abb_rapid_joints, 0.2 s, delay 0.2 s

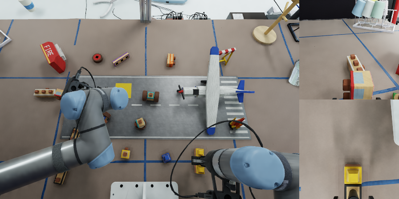R joints 11 -83 125 -89 97 -92, 202 -228 71, 0 0 -100, 9 100 0, 48. L joints -26 -132 -85 -46 -73 -147, 467 338 67, 21 84 -49, 97 -24 1, 60. Camera 226 -18 691, 35 -1 -94, -1 -100 1
T_ROB_R: MoveAbsJ [10.9,-82.8,124.9,-88.7,97.2,-92.3], vmax, fine, tool0;
T_ROB_R: g_MoveTo 48.1;
T_ROB_L: MoveAbsJ [-25.9,-131.9,-85.2,-45.9,-73.4,-147.5], vmax, fine, tool0;
T_ROB_L: g_MoveTo 60.5;

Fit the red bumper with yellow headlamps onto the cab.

T_ROB_R: g_MoveTo 48.8;
T_ROB_L: MoveAbsJ [-20.3,-112.6,-116.1,-58.2,-59.0,-123.8], vmax, fine, tool0;
T_ROB_L: g_MoveTo 60.1;
